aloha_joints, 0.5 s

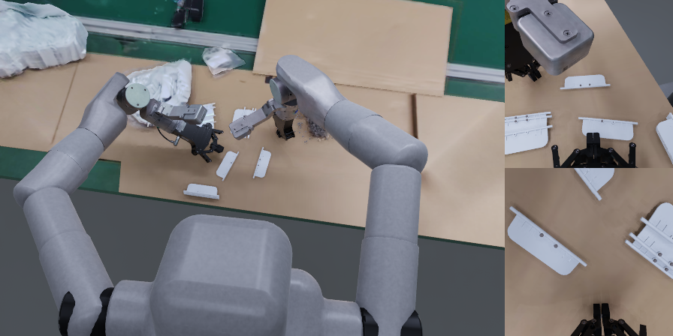R joints 90 6 -126 -53 32 8 60, 508 -73 8, -1 4 -100, 88 48 1, 2. L joints -64 37 88 -55 -45 -16 -73, 438 89 36, -22 -80 -56, -96 27 -1, 0. Camera -15 -25 1175, 34 2 -94, 7 -100 0
[-1.126, 0.646, 1.528, -0.957, -0.779, -0.271, -1.282, 0.00, 1.576, 0.099, -2.200, -0.918, 0.554, 0.147, 1.045, 0.03]

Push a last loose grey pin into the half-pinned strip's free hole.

[-1.126, 0.646, 1.528, -0.957, -0.779, -0.271, -1.282, 0.00, 1.634, 0.136, -2.192, -0.953, 0.562, 0.142, 1.082, 0.01]
